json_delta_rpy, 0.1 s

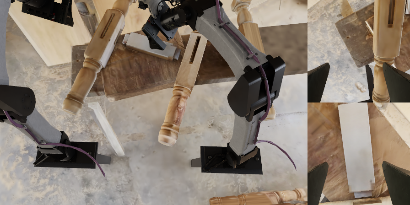R 404 -11 192, 24 63 -74, 92 -38 -3, 87. L 388 295 293, 49 -16 -86, -30 -96 1, 87. Camera -44 -12 815, 30 0 -95, 3 -100 1

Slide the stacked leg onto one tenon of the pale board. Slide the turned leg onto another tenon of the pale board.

{"right": {"position": {"x": -3.1, "y": -6.7, "z": 1.7}, "rotation": {"roll": -0.6, "pitch": 0.9, "yaw": -4.0}}, "left": {"position": {"x": 3.2, "y": -5.7, "z": -2.2}, "rotation": {"roll": 0.2, "pitch": 0.3, "yaw": 0.0}}}
